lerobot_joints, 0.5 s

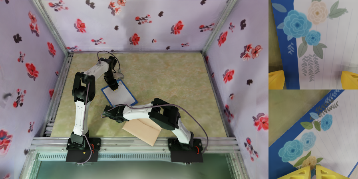R joints 72 122 80 -31 36 -27, 228 84 13, 62 4 -78, 78 6 62, 3. L joints -17 132 105 -65 4 38, 410 164 14, -5 -5 -100, -82 -57 7, 59. Camera -160 -8 937, 50 1 -86, 0 -100 -1
{"right_j1.pos": 72.4, "right_j2.pos": 122.2, "right_j3.pos": 79.7, "right_j4.pos": -31.3, "right_j5.pos": 36.0, "right_j6.pos": -27.3, "right_grip.pos": 4, "left_j1.pos": -17.5, "left_j2.pos": 131.6, "left_j3.pos": 104.8, "left_j4.pos": -64.8, "left_j5.pos": 3.9, "left_j6.pos": 37.9, "left_grip.pos": 64}

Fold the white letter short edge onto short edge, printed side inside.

{"right_j1.pos": 72.2, "right_j2.pos": 122.6, "right_j3.pos": 79.6, "right_j4.pos": -32.0, "right_j5.pos": 33.8, "right_j6.pos": -27.4, "right_grip.pos": 3, "left_j1.pos": -16.9, "left_j2.pos": 131.6, "left_j3.pos": 114.3, "left_j4.pos": -80.4, "left_j5.pos": 12.3, "left_j6.pos": 39.9, "left_grip.pos": 64}
